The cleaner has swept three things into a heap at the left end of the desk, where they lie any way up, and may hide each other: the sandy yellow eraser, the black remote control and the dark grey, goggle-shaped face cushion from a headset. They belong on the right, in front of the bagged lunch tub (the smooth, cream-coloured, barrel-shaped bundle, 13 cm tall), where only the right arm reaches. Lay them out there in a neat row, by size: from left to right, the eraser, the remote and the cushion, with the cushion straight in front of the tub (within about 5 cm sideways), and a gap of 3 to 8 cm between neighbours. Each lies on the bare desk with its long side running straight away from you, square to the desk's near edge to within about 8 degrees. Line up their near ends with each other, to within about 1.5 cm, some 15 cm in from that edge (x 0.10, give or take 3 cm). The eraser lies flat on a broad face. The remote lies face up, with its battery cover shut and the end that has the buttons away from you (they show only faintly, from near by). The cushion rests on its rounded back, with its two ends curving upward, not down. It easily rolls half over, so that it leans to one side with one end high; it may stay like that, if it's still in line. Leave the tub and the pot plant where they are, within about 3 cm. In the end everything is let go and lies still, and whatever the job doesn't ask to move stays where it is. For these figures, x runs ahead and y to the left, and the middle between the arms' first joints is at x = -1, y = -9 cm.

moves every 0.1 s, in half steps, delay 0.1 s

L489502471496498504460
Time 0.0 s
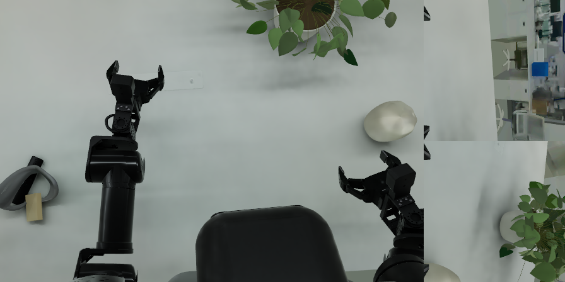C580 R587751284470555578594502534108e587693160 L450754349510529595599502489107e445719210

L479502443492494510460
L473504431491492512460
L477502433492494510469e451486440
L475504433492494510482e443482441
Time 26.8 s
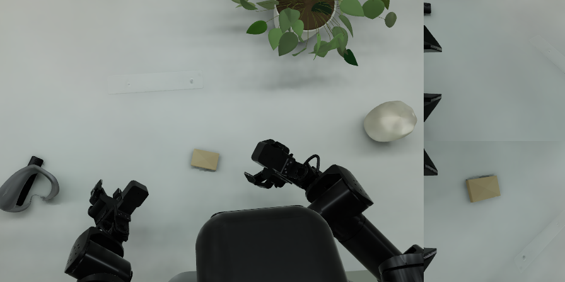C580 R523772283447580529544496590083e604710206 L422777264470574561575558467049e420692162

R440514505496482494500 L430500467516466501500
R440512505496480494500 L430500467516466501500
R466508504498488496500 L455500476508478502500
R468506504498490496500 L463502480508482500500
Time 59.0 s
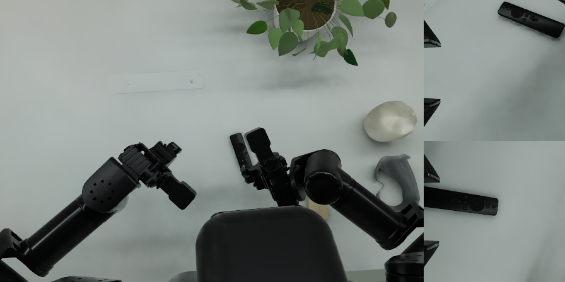C580 R529775281487593534591498542069e605710225 L469767284517596521433527430060e402696211

R478506499498508502500
R484508497496506502500
R486506497
R488504497498504500500
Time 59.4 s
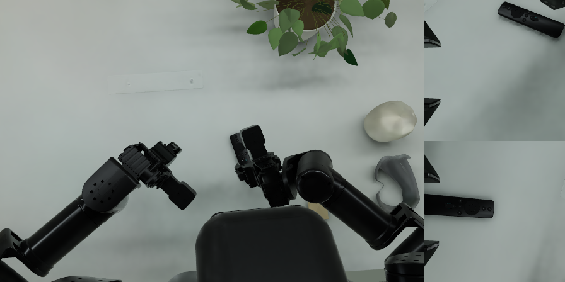C580 R525776282488594533593499536069e600712225 L469768284517596521433527430060e402696211

R488504501500506500500
R488504499
R490506496498504500500
R494504496
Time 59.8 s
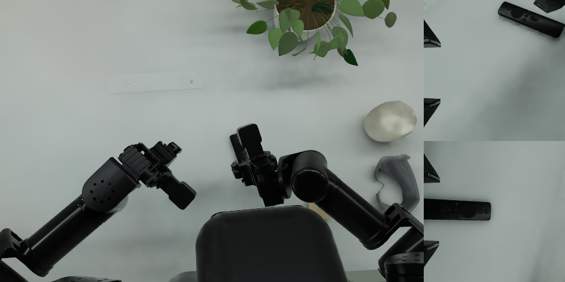C580 R523777283489593534594499533069e598713225 L469768284517596521433527430060e402696211

R496502494
R500502494
R498502494
R498502494
R498502494
R500502494
R500502496
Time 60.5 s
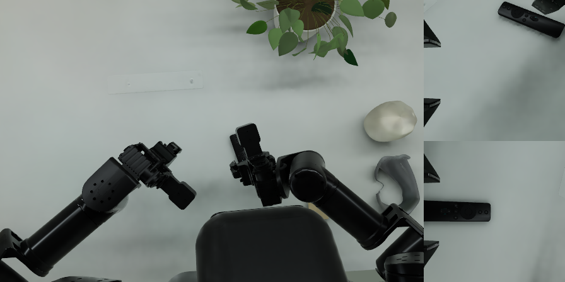C580 R522777282489594533595499532069e597713224 L469768284517596521433527430060e402696211

hold
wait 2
R498528506
R495554512
R497540512
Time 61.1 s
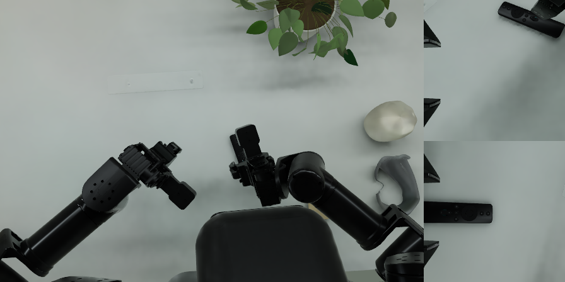C580 R522783283489594533595500533069e596714225 L469768284517596521433527430060e402696211

R497530514
R495530518
R497530516
R495524514
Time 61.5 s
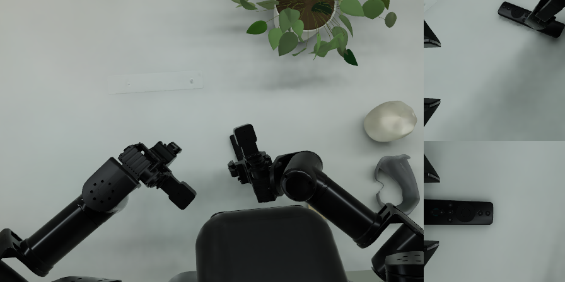C580 R521789285489594533595500533069e594714226 L469768284517596521433527430060e402696211

R498514510
R498510510
R497510512
R497510512
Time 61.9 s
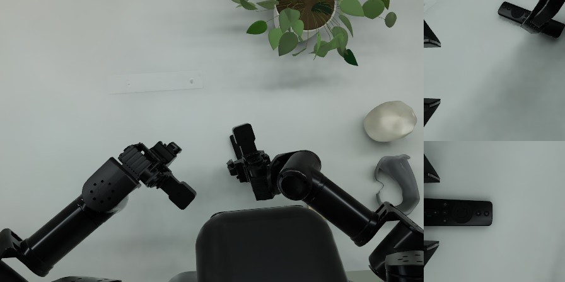C580 R521793286489594533595500533069e593714227 L469768284517596521433527430060e402696211

R498510510
R498508510
R498508510
R497508512
